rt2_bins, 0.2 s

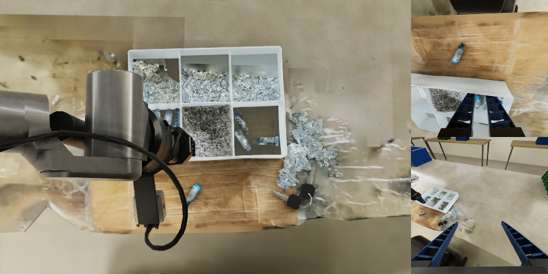R 241 -413 239, 75 31 -59, 39 -92 0, 101. L 299 69 21, 1 -14 -99, -8 99 -14, 19. Camera 190 -2 893, 15 0 -99, 2 -100 0

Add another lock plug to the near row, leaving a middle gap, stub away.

0 128 128 128 128 128 128 0 128 128 128 128 128 128 187
